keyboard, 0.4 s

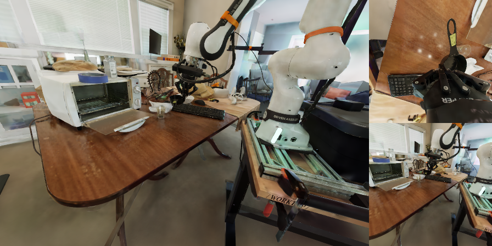R 10 191 709, -12 99 5, -95 -13 27, 3. Camera 310, 3 43 90, 100 -7 0

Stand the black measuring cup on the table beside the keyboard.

> d4 f36 w2 x3
